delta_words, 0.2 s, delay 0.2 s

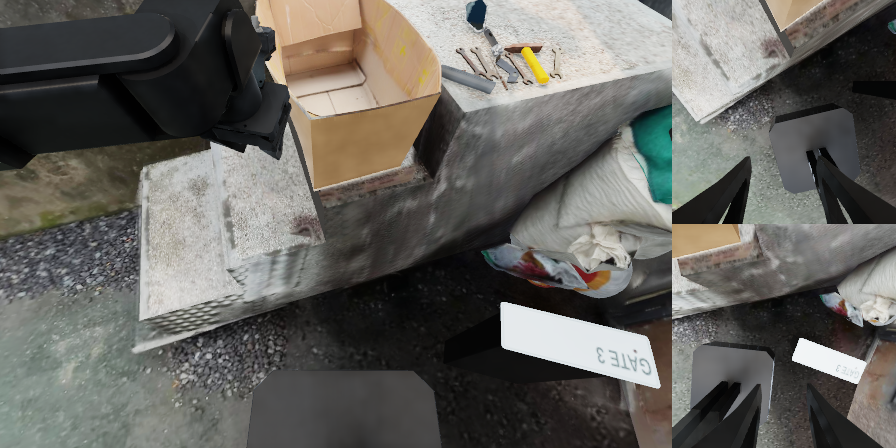R 382 221 243, -5 94 34, 99 1 11, 35. L -105 301 297, 4 98 20, 97 1 -24, 50. Base. Camera 437, 0 86 50, 100 0 0

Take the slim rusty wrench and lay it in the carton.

R right 0 close 1 L right 0 B519494506
